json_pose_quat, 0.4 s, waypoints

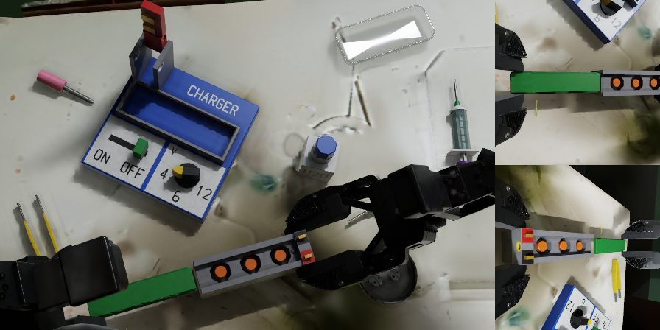R 297 -126 28, -21 79 -57, 97 26 0, 40. L 231 112 56, 10 -36 -93, -96 -27 0, 29. Camera 139 7 857, 31 -8 -95, -2 -100 8
{"right": {"position": [0.297, -0.126, 0.028], "rotation": [0.366, -0.540, -0.703, -0.283], "gripper": 0.040}, "left": {"position": [0.231, 0.112, 0.056], "rotation": [0.117, 0.782, -0.593, 0.153], "gripper": 0.029}}

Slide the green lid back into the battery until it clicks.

{"right": {"gripper": 0.028}, "left": {"position": [0.234, 0.100, 0.056], "rotation": [0.117, 0.781, -0.594, 0.153], "gripper": 0.016}}
